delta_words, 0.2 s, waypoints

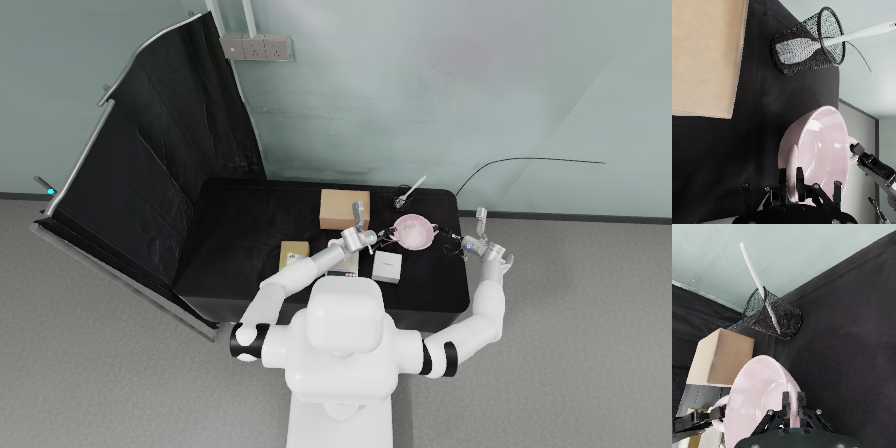R 439 1279 693, -58 44 68, 66 74 9, 8. L 234 1279 669, 64 62 46, 66 -75 8, 10. Camera 1377, 1 87 49, 100 -1 0

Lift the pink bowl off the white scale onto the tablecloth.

R right 8 down 9 away 1 tipaway 0 close 8 L right 7 down 9 near 1 tipaway 0 close 10
